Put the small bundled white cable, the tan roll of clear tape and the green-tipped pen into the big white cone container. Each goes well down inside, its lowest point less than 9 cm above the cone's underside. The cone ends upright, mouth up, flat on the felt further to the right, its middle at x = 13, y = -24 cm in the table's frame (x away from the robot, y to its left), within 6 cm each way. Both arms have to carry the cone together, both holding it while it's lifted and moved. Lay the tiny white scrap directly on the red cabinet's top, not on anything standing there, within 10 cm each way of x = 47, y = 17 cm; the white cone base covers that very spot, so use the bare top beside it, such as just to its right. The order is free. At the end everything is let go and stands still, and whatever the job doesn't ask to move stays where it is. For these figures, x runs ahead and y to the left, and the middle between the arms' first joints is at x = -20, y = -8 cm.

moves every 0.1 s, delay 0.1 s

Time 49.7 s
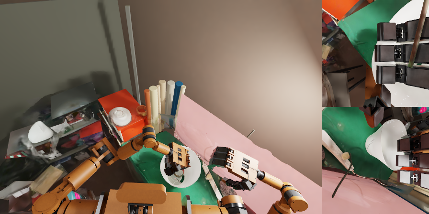C549 R593715316490599501526503403061e647749245 L518741326424564490539557573005e431715332

L512534494496500498500
L512533495494498497500
L513530495492498497500
L514526493489497496500
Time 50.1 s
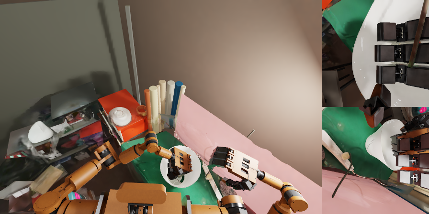C549 R593715316490599501526503403061e647749245 L524755324427566484540561568005e431724329

L515523492487495496500
L514520491486494495500
L514516491485494494500
L512515491484494494500
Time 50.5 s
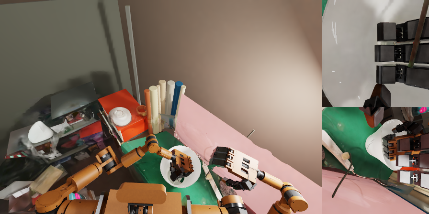C549 R593715316490599501526503403061e647749245 L530763320434566465540571558005e430733324

L510514491484493494500
L508512493486493495500
L507511495487494496500
L505508497490495497500
